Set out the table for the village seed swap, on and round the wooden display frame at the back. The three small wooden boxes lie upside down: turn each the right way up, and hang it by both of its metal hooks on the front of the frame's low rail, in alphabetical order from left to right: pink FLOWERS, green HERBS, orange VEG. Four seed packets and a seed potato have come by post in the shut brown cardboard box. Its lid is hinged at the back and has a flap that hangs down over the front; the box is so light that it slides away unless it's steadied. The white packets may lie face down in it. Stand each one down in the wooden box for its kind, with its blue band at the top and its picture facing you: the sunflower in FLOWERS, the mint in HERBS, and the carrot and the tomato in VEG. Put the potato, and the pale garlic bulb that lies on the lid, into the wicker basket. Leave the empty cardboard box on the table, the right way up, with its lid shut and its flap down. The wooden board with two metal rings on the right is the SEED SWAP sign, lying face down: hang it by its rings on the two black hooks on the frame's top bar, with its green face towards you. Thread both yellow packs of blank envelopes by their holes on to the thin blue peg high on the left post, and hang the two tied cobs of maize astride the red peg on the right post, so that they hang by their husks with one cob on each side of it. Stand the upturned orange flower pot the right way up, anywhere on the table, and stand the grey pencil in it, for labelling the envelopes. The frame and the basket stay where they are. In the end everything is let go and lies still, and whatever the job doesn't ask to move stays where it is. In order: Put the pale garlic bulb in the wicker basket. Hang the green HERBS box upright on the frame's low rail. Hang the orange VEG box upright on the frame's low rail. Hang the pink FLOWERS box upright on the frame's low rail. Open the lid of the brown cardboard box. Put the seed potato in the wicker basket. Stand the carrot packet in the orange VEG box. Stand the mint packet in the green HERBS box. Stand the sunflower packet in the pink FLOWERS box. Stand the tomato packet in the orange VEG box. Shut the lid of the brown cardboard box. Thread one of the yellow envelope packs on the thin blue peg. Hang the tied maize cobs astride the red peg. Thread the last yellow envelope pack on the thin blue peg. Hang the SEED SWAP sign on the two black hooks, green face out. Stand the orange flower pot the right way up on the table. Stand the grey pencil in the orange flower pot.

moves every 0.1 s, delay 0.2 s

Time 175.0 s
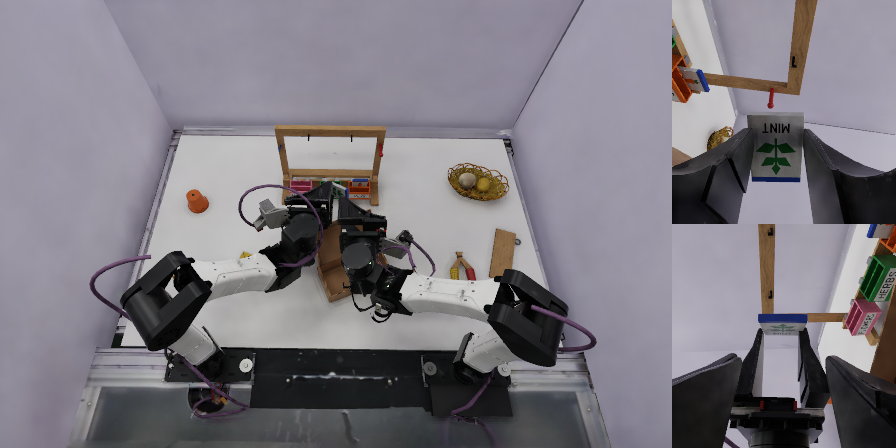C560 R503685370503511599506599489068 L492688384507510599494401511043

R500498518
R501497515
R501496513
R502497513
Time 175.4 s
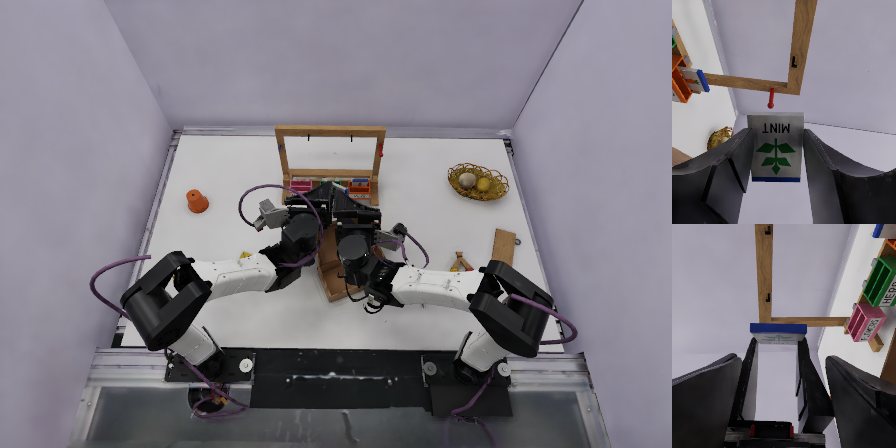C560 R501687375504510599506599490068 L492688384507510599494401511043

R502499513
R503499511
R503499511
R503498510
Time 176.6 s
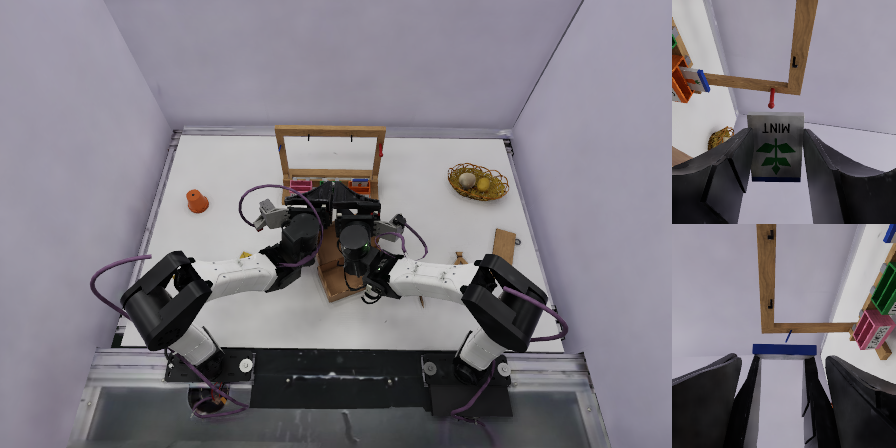C560 R501686380503510599506599490068 L492688384507511599494401511043

hold
hold
hold
R501502501
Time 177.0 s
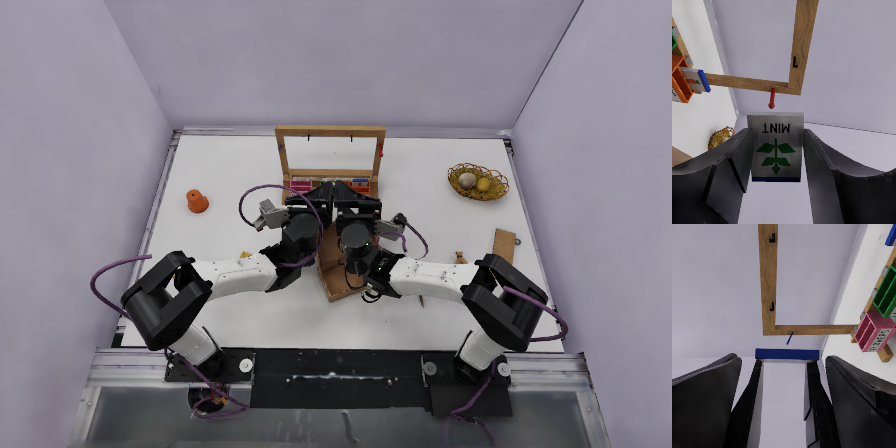C560 R502686381503509600505599491068 L492688384507511599494401511043

R502503502
R502503502
R502503501
R502502500
R502503500
R502503500
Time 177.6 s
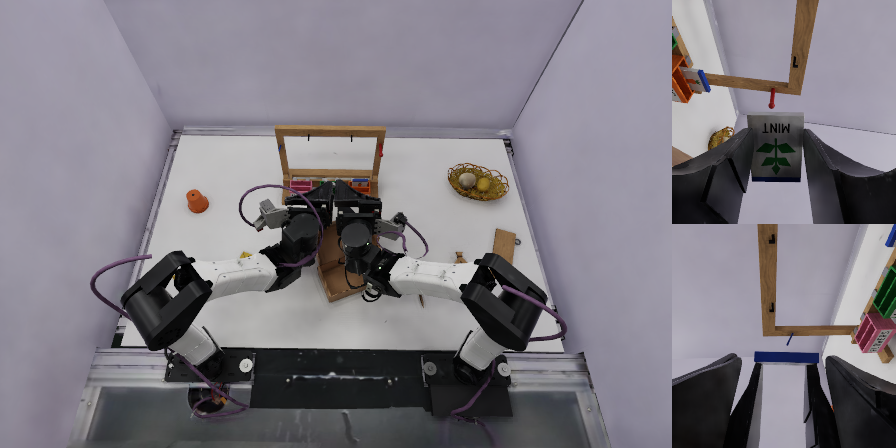C560 R502686381503509600505599491068 L492688384507511599494401511043

R502503500
R502503500
R501503499
R501503499
R501503499
R501503499
R501503499
R501503499
R501503499
R501502500
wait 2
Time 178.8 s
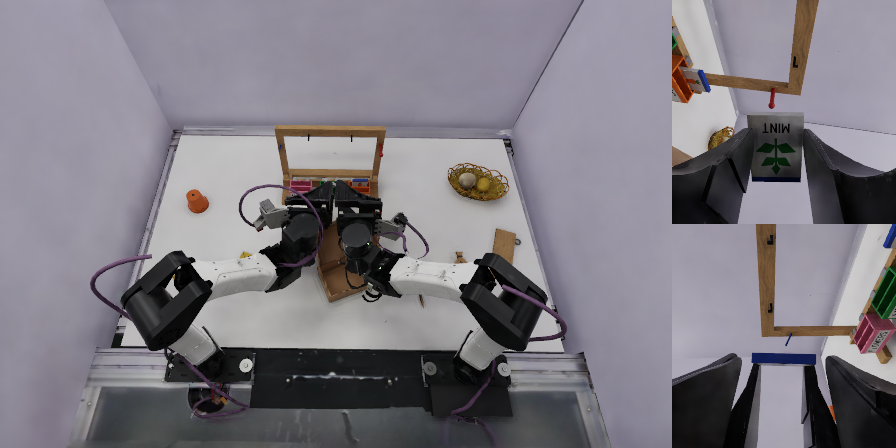C560 R502686381503509599506599490068 L492688384507511599494401511043

hold
R500500500500500500462
R500500500500500500462
R500500500500500500473
R500500500500500500488
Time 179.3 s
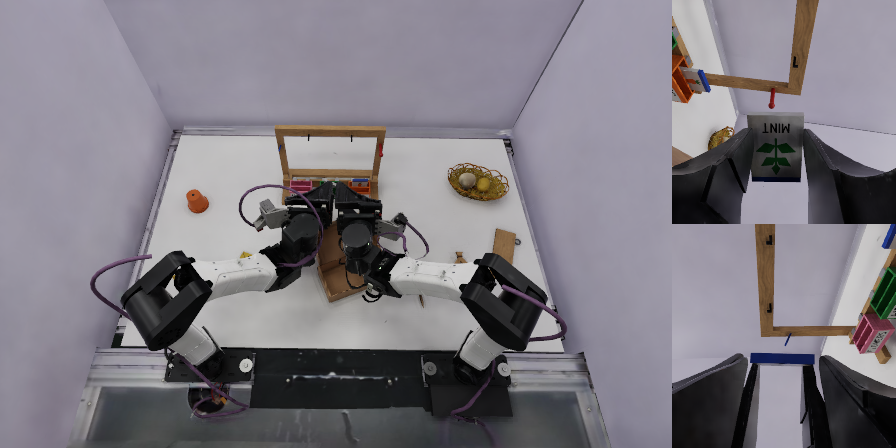C560 R502687381503510599506599490051 L492688384507511599494401511043

R500500500500500500488
R500500500500500500488
L500500499500500500524
L500500499500500500524
L500500499500500500520
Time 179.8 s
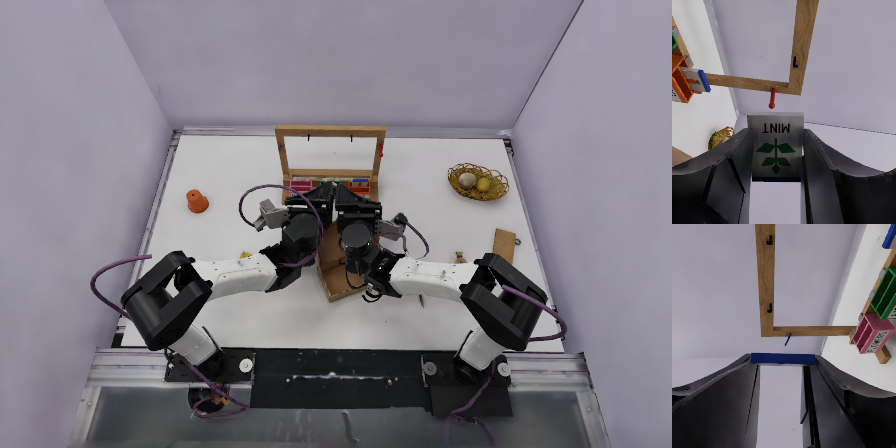C560 R502686381503509599506599490043 L492688384507511599494401511044

L500499499
R502499493 L497499491
R503499487 L495499484
R502500490499498494490 L487498471498501502500
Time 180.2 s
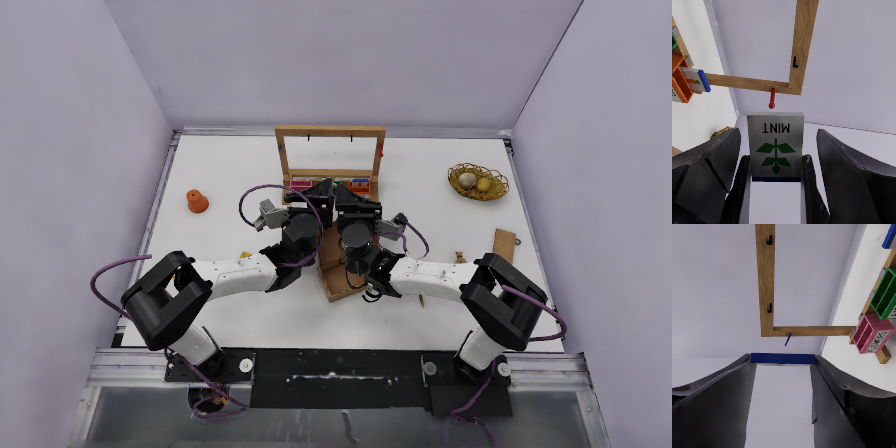C560 R502687381503510599506599490043 L492688384507511599494401511066

R500496495499497490490 L479498460496501505500
R499494497499497490490 L479497465496500505500
R496497503497495485490 L473504469492501511500
R493498508496493482490 L468517473486503518500
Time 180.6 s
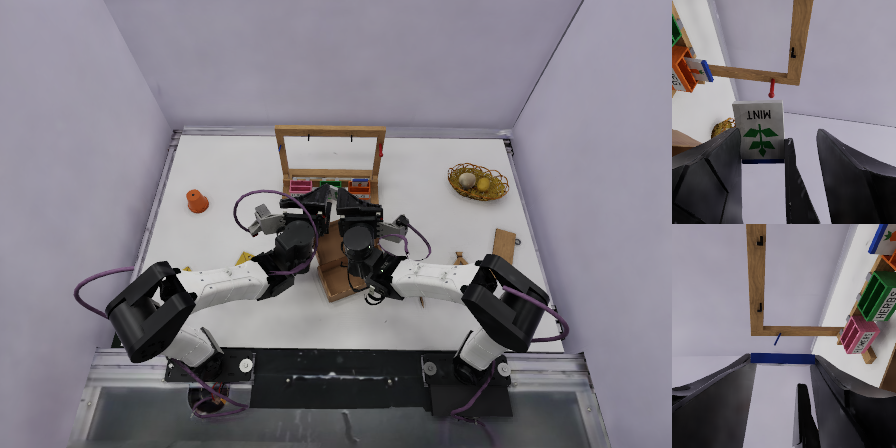C560 R503689380503511599512599488043 L490685377510510599495401511066

R492497514496492478490 L462527470481505525500
R490495518496491476490 L460527467479508528500
R488498519496491475490 L459531467478509531500
R487505518495490473490 L461533467477510532500
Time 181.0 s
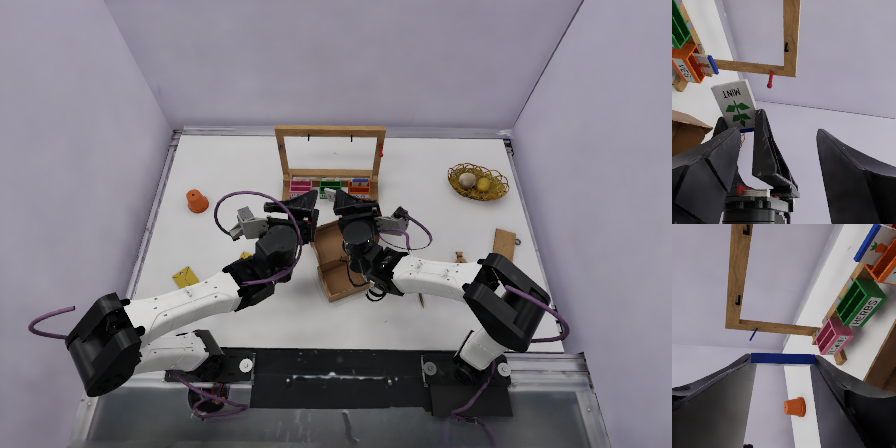C560 R503692382500516599530594485043 L482680369513517598503401517066

R487508518494490472490 L463531466477511531500
R488508518494490471490 L463530464477511531500
R488505518494490472490 L469532463476511531500
R489504518494490472490 L475534462476511530500
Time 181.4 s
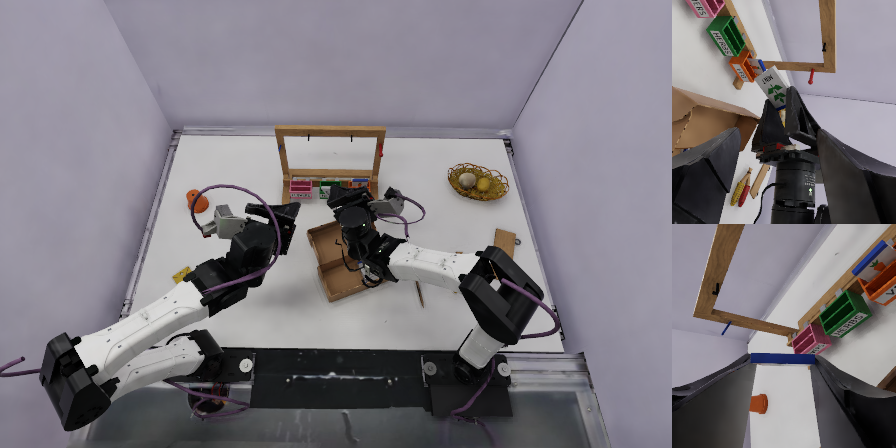C560 R501694388497521598553583484043 L471682361514535593527408530066

R490505518494490472490 L486539462476511530500
R491506518494491472490 L493543462477511529500
R491506517495491473490 L505547463478510528500
R492506516495492474490 L512547465480509527500
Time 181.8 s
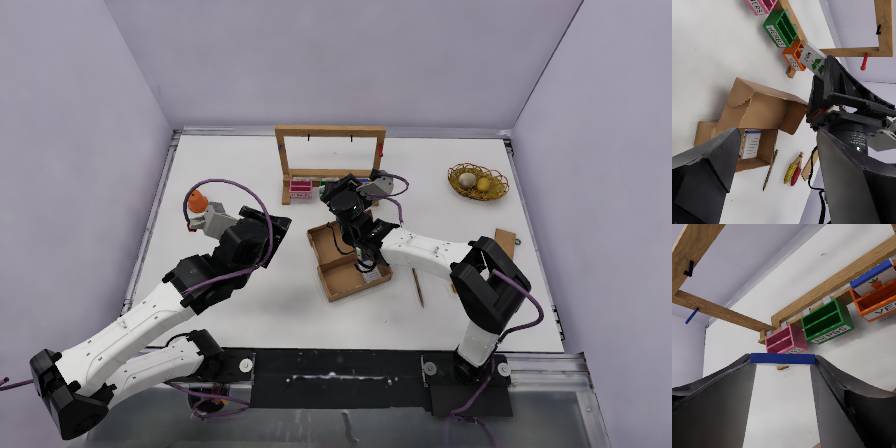C560 R498697394495528596574565485043 L465686352513553584549423541066

R494502512496493480490 L508538473485505522500
R495499512496494481490 L506532479489502520500
R496498512497494482490 L507527482491500518500
R495497513497494483490 L512526483492500517500
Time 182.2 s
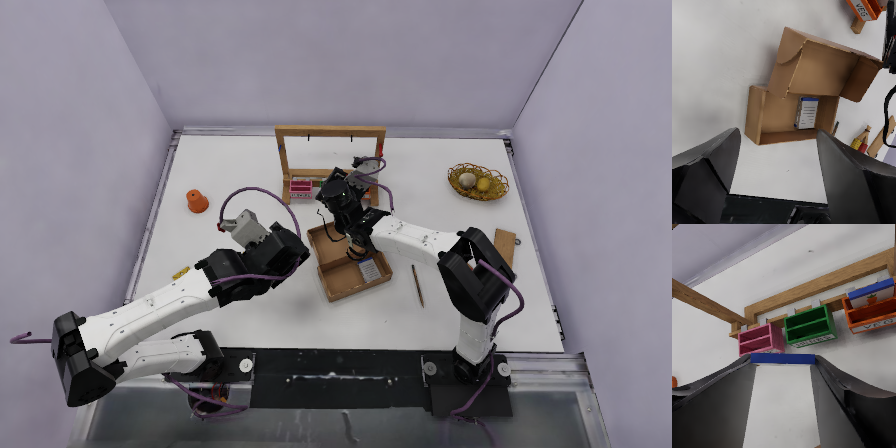C560 R496702398495535594589545488043 L473698343510571569571446545066

R495499513497494482490 L514530482492501518500
R495500513497495482490 L512530482492501519500
R495498513497495483490 L511527483493501518500
R496498513497495482490 L513526483493502519495
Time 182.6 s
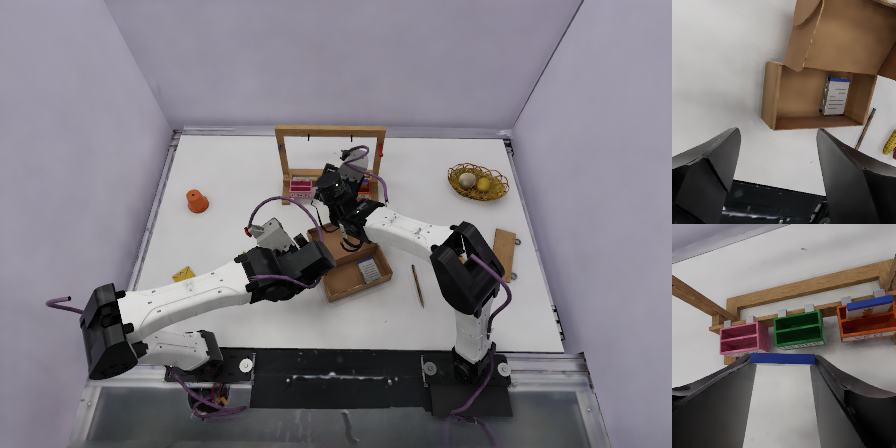C560 R495704401496540592596528492043 L481707337503579561580462546066

R497498513497495483490 L511526483493502518495
R497497513498495484490 L509524483493502517500
R498496510498497488490 L502519485494501515500
R499497510499498491490 L498515485494501513500
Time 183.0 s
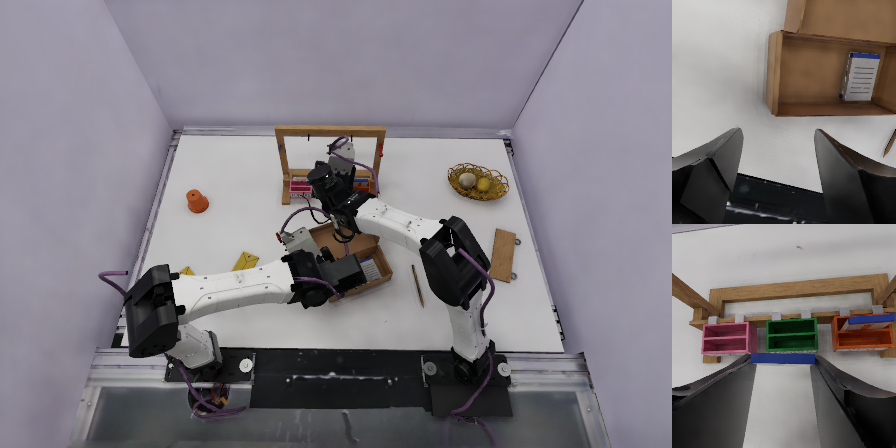C560 R494706405498543590599511496043 L490715333494584555587477544062

R499497510500499495490 L496512486494501512500
R499496511501499497490 L495511487495501512500
R499495511 L494511488495500512500
R497492511501500499490 L492510489496500511500
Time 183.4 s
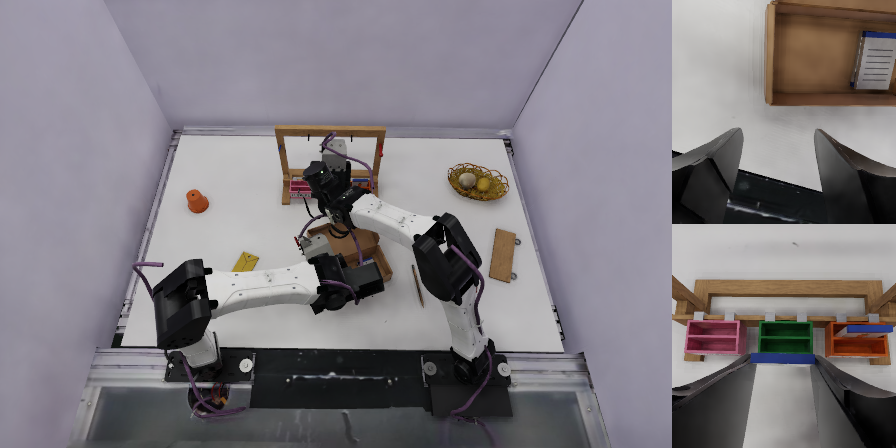C560 R494709407500546589600501499043 L495719330490586551590486542062

R495490511 L491509489496500511500
R495489511 L490507490497500510500
R496492509 L490507490497500510500
R497493510 L490507490497500510500
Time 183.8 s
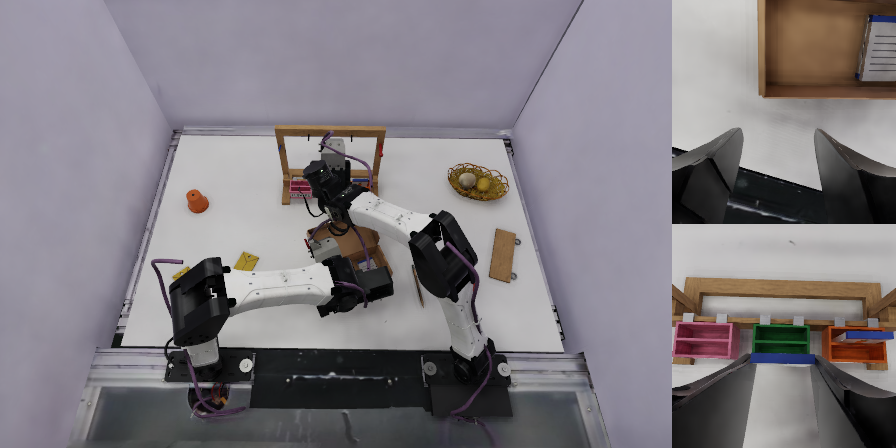C560 R494711409501547588600498500044 L498722328487587548591491541062

R497492509 L488505491497500509500
R496489508503500502490 L487503493498499508500
R495486506503500503490 L485502494499499507500
R495485506503500503490 L485501495499499507500
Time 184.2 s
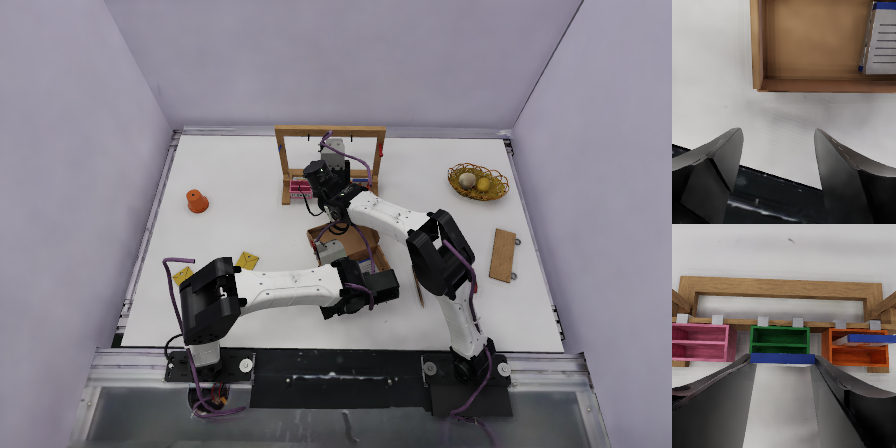C560 R494713410502548588600497500044 L499723327485587546591494540062

R495485506503501503490 L485501495499499507500
R495485506503501503490 L485501495499499507500
R496487506503501503490 L486501495499499507500
R498493503 L489501496500500505500
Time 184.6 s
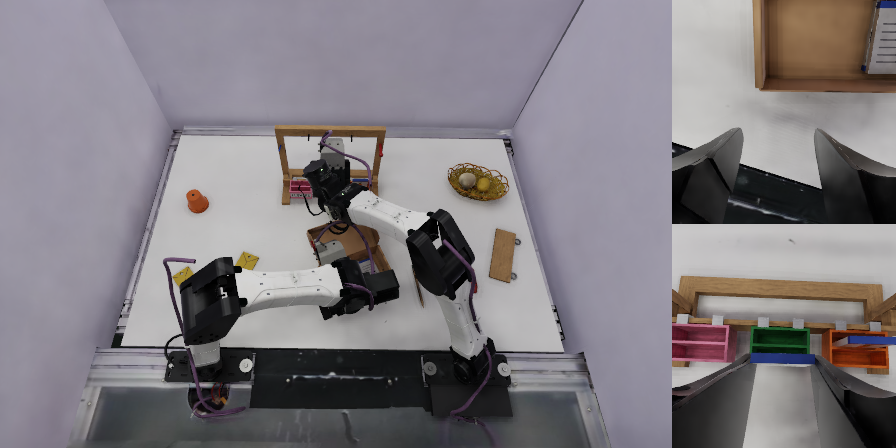C560 R494712411501547588600497501044 L499724327484587546591496540062

R500498501 L493501498500500504500
L496500500
L497500501
L499500502
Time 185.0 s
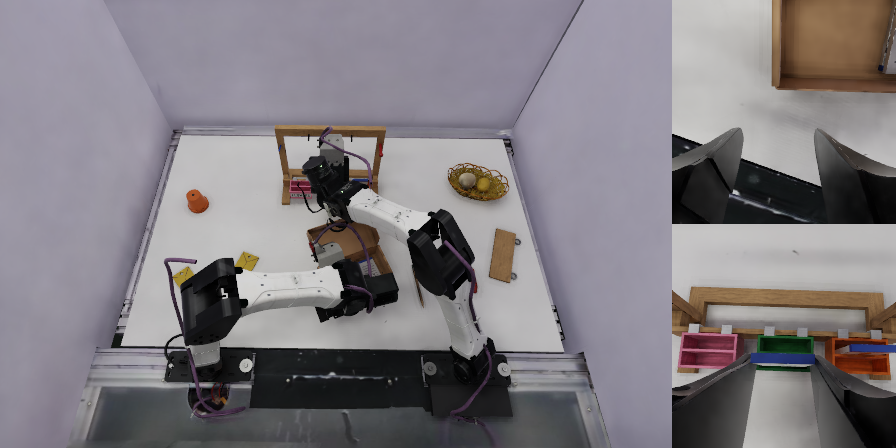C560 R493709411500546589600498501044 L496724325480587545591500541062

L500500502
L501500502
L500500502
L501500502
L501500502
L501500502
L500500502
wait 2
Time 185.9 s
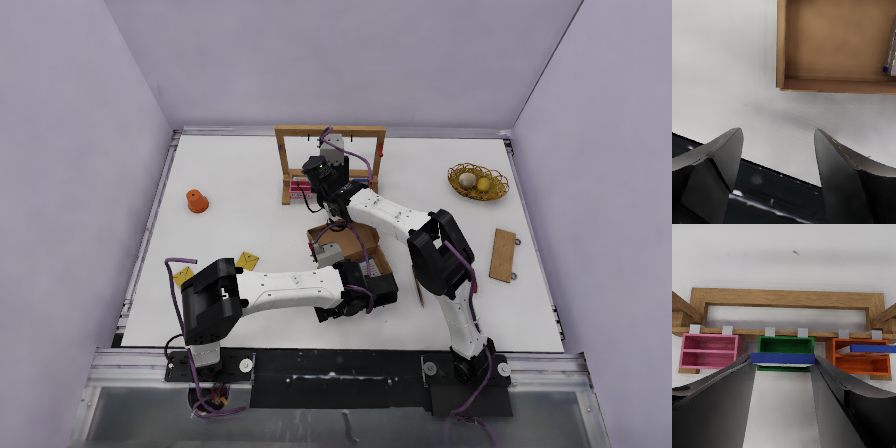C560 R493709412500546589600499500044 L495724325479587545591501541062

hold
R501501500
R501503500
R501504500
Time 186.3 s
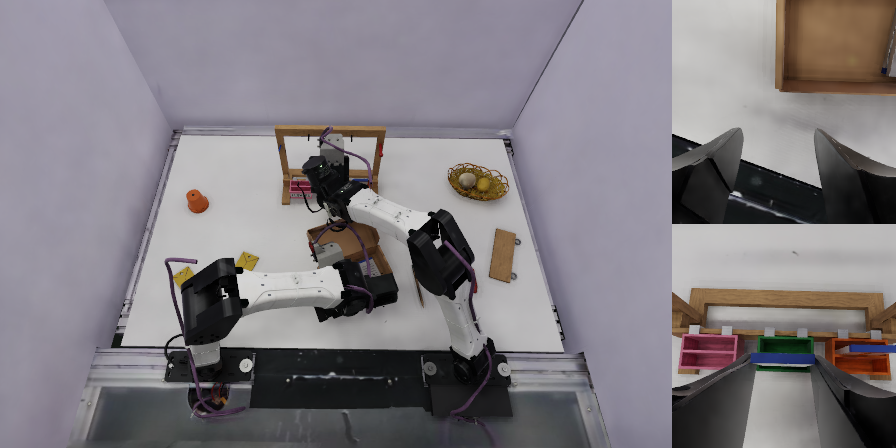C560 R493709412500546589600499500044 L496724325479587545591501541062

R501505500
R501506500
R501508500
R501509500
R502511500
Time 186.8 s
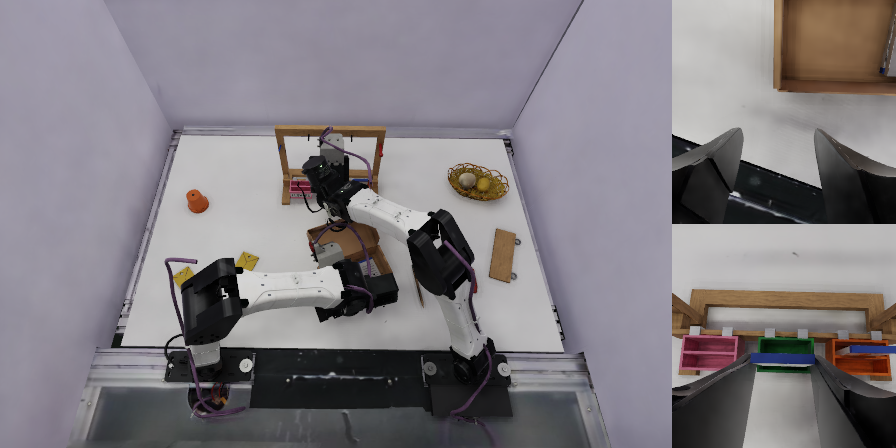C560 R493709412500545589600499500044 L496724326479587545591501541062

R502511499
R503512499
R503513498
R503514498
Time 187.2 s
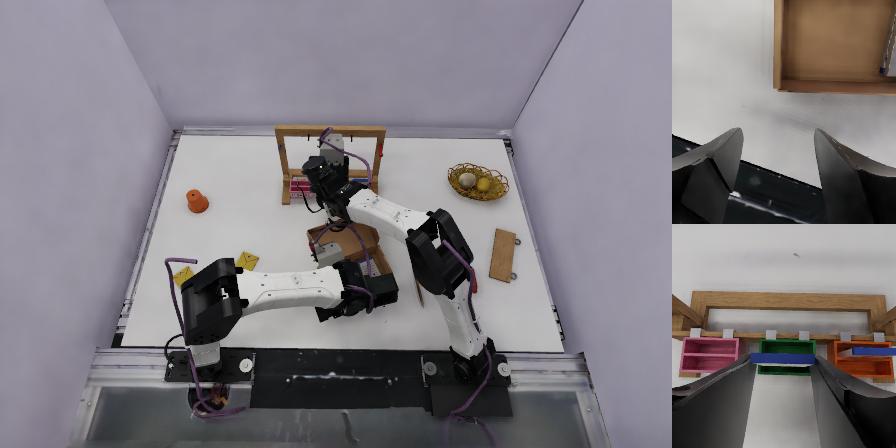C560 R493710412500545589600500500044 L496724326479587545591501541062

R504516497
R504517496
R504517496
R504517496
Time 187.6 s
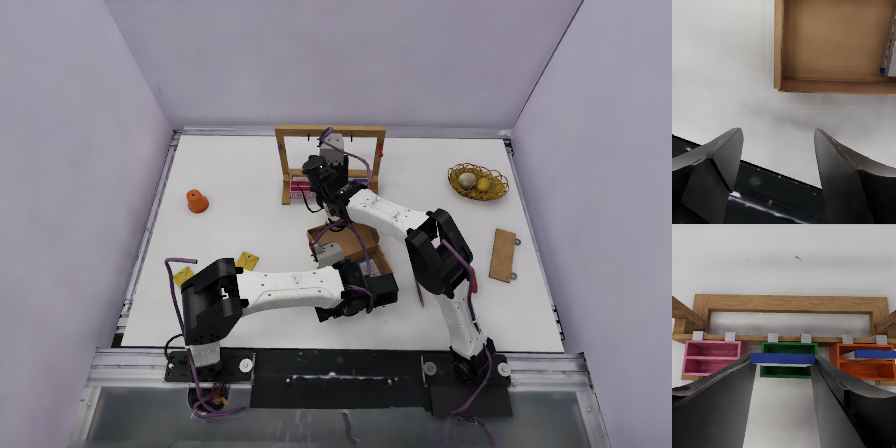C560 R492710413500544590600501500044 L496724326479587545591501541062

R504516496
R504515496
R504514496
R504514496
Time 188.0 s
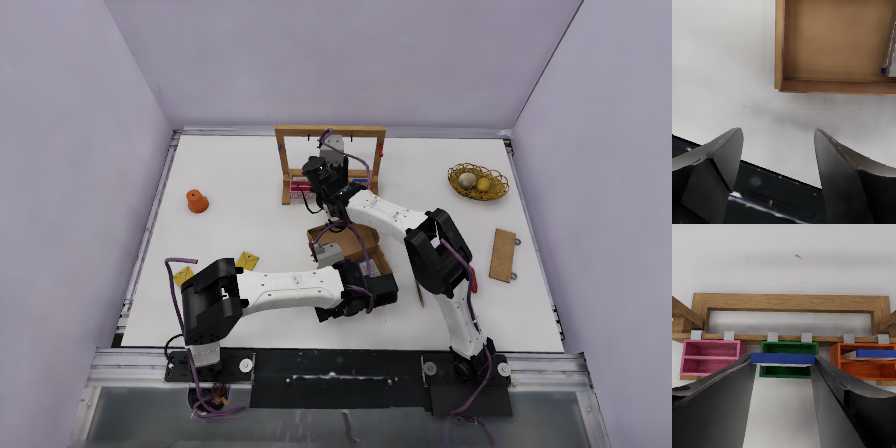C560 R492710413500544590600501500044 L496724325479587545591501541062

R504512496
R503507498
R501502499
hold
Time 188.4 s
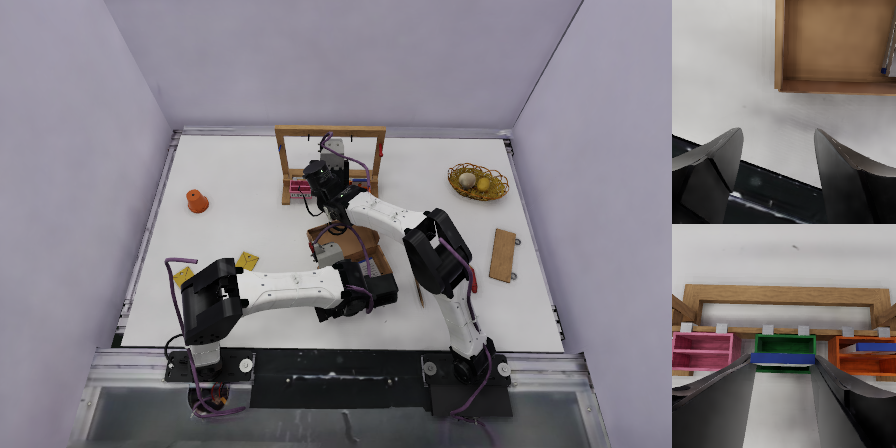C560 R493714412501545589600499500044 L496724325479587545591501541062

hold
hold
hold
R500501499
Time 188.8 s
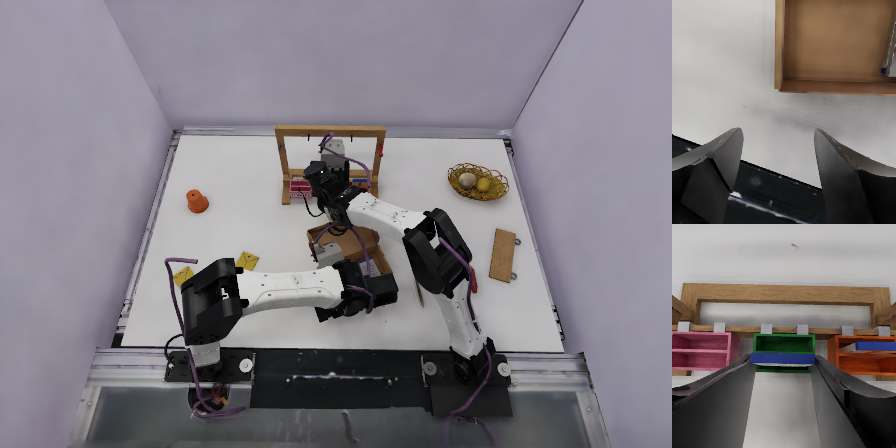C560 R494714412501545589600499500044 L496724325479587545591501541062

R500502500
R500503500
R499503500
R499505500
R499507500
R499509500
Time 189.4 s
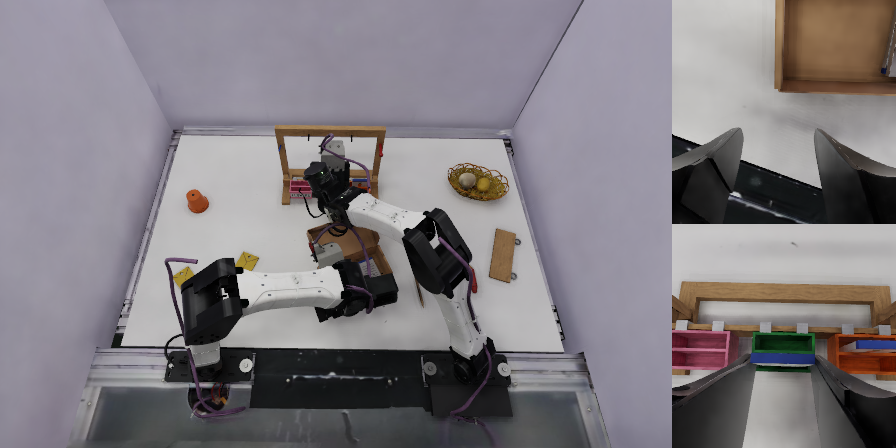C560 R494715412501545589600499500044 L496724325479587545591501541062

R499511501
R499512501
R499512501
R499509501
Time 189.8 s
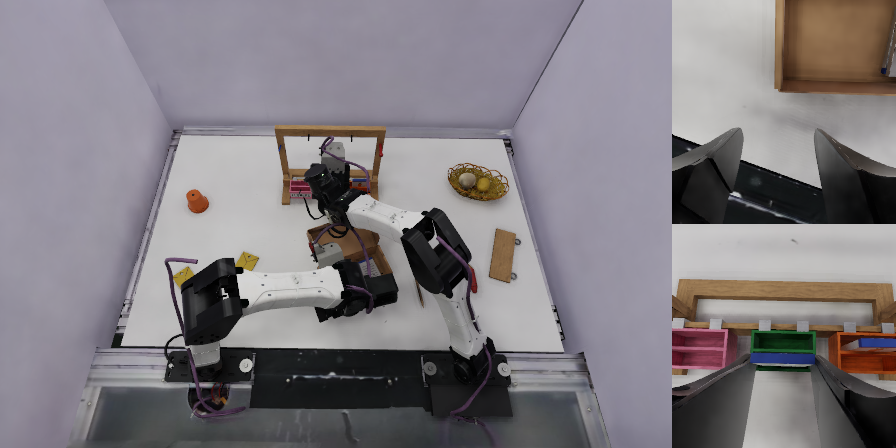C560 R494717412501545589600499500044 L496724325479587545591501541062

R499507501
R499504501
R499503501
R500503501
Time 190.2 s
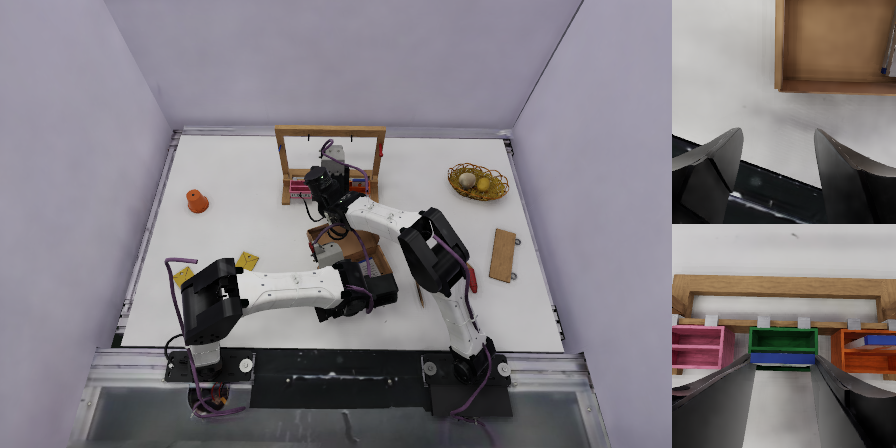C560 R494719412501545589600499500044 L496724325479587545591501541062

R500503500
R500503500
R500503500
R500502500
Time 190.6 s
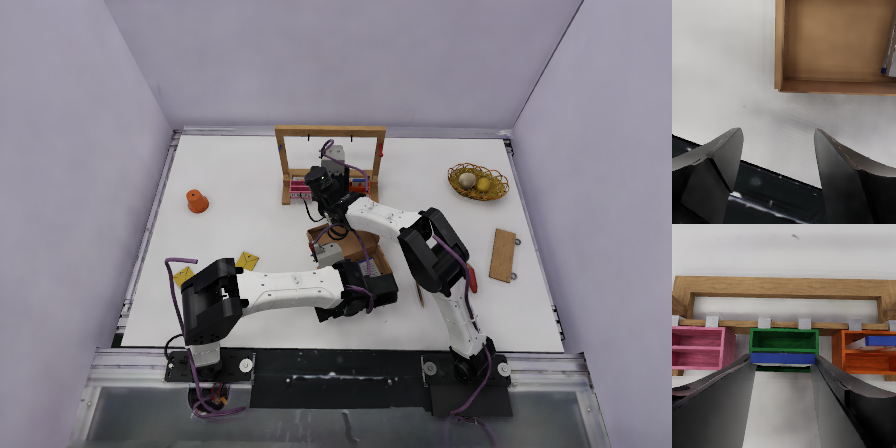C560 R494719412501545589600499500044 L496724325479587545591501541062

hold
hold
hold
hold
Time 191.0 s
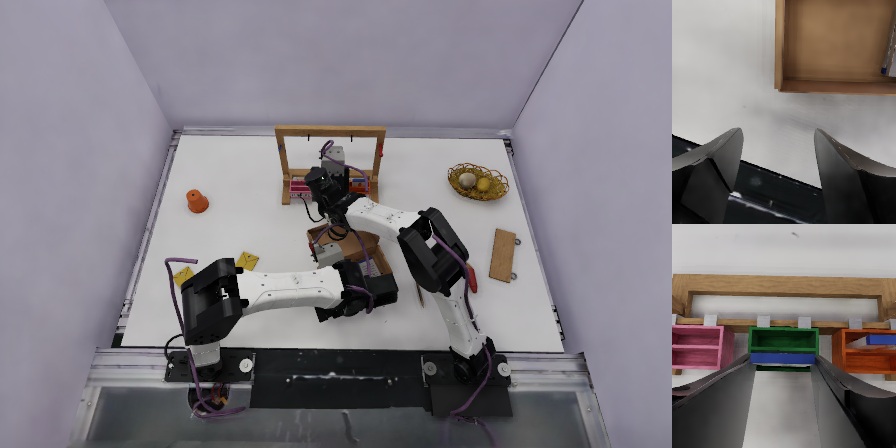C560 R494720412501545589600499500044 L496724325479587545591501541062

R499500500500500500514
R499500500500500500514
R499499500500500500512
hold
R499491498
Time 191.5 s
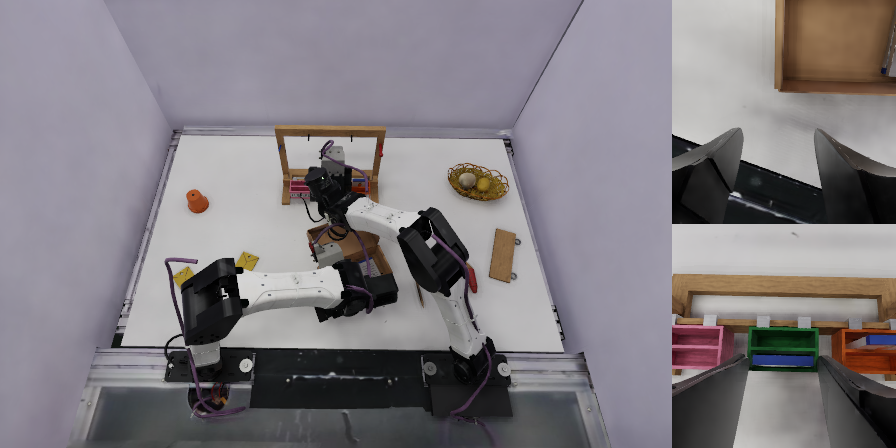C560 R494720412501545589600499500056 L496724325479587545591501541062

R500484496
R500470492
R501457488
R507443487501498501500
R513428488502497503500
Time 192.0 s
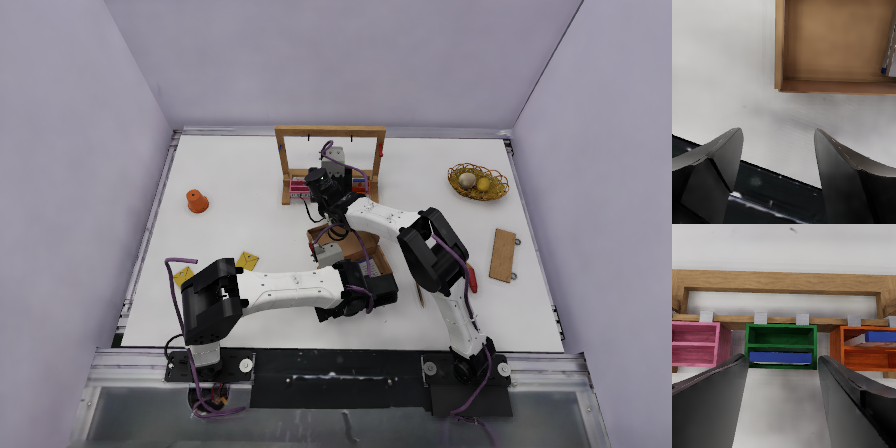C560 R495721411502547588600497500056 L496724325479587545591501541062

R513429491503497504500
R519437491502495504500
R527450491499494502500
R533458490497493500500
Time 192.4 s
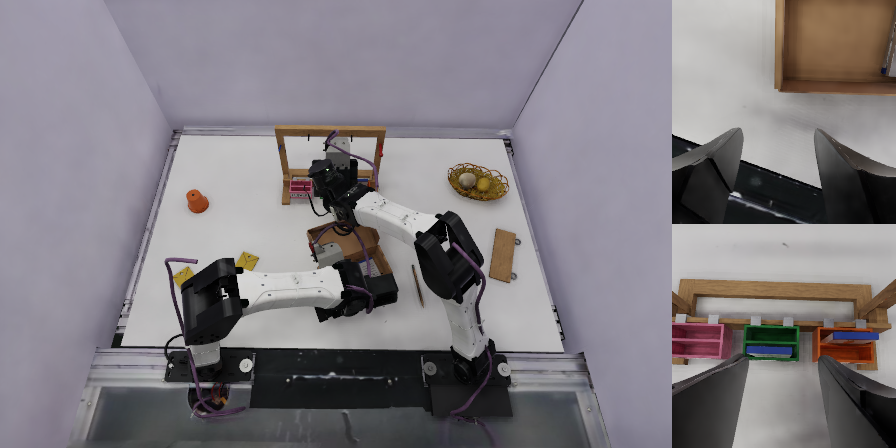C560 R498707409501546589600498500056 L496724325479587545591501541062

R526468489497494499500
R523467487497492500500
R523468485497491500500
R529466484496490499500
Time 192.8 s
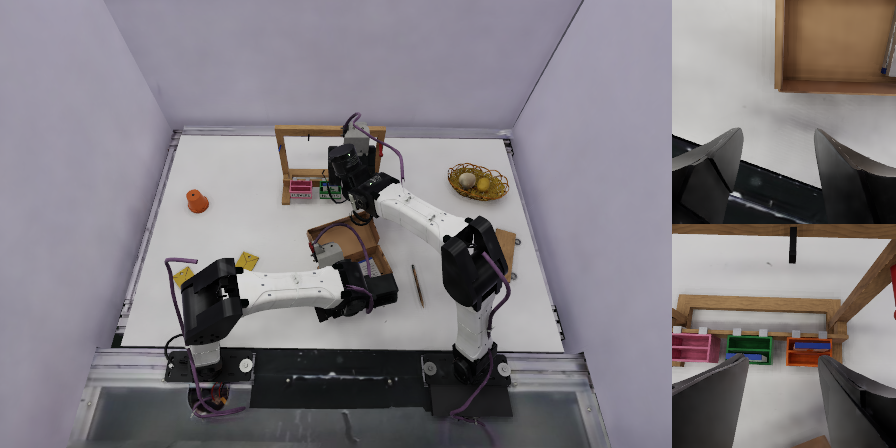C560 R507696409499546589600500502056 L496724325479587545591501541062

R524468487498492500500
R524465486498492500500
R523467484498491500500
R528466483496490499500
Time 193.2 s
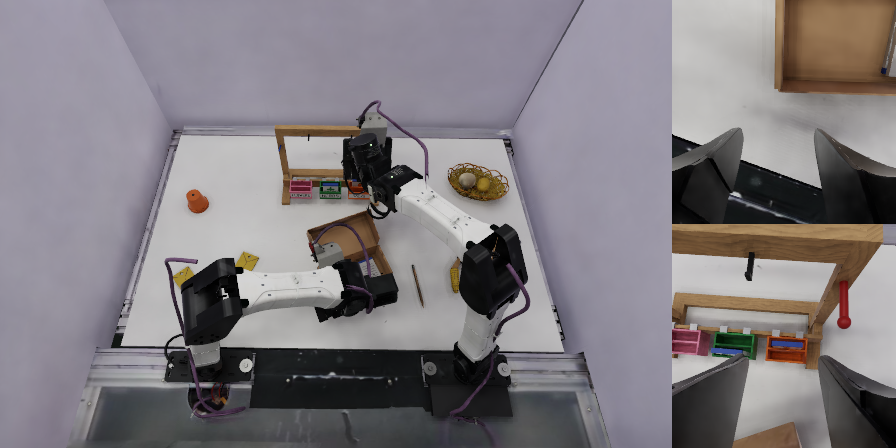C560 R515688408495547588600500506056 L496724325479587545591501541062

R523469486498492500500
R524467484498491501500 L503497502
R523465482499489501500 L506494505
R524465482499489501500 L508492506
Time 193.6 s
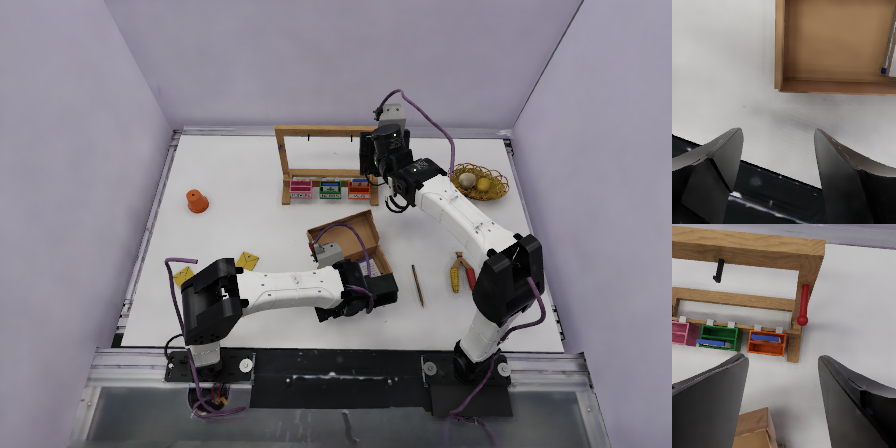C560 R524682406492550586600500509056 L496724325479587545591501541062

R529466479501489502500 L519484512
R527471475502488502500 L525479519
R523479474502488502500 L526480522
R524492470502487501500 L525488525499499503500
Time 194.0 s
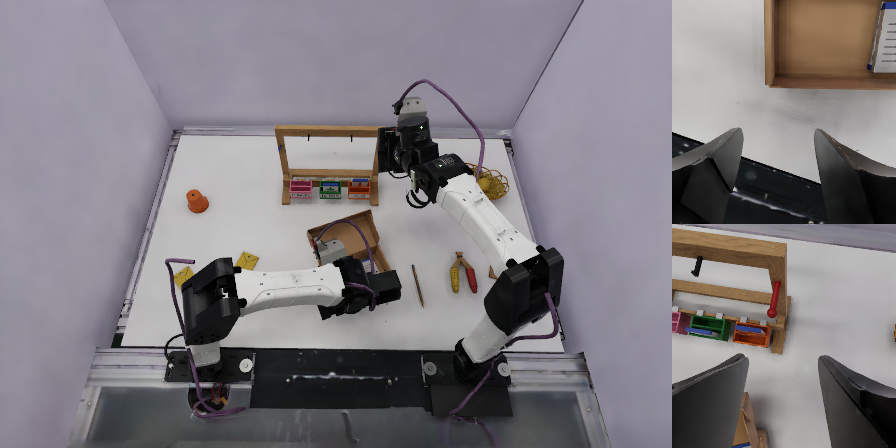C560 R534676404488551585599501514056 L499720327481587546592498540062

R524502468502486501500 L524494525499500505500
R519505471502486501500 L521499521499500505500
R515504473505486502500 L521509521499500504500
R511504475508486502500 L519516520499500504500
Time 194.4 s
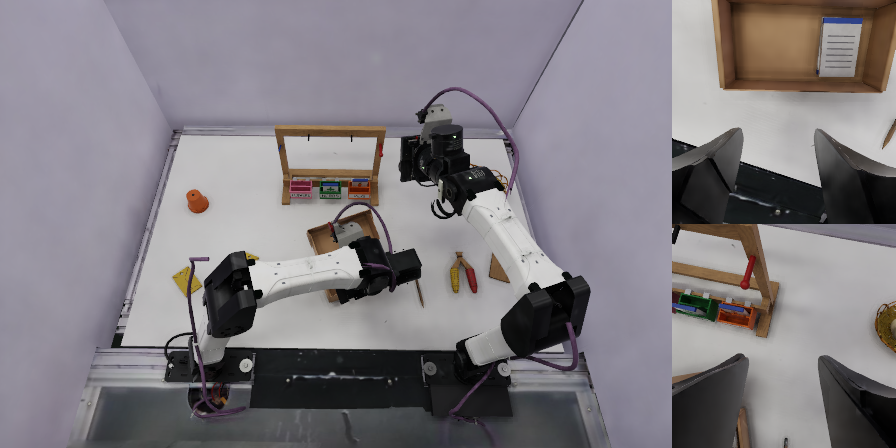C560 R545677396483553583598501520056 L509714334483587547591496540062

R512511472509485502500 L522521523499500504500
R514512472509486502500 L523523523499500503500
R512509475511486503500 L520523520
R508506478511486502500 L515520516
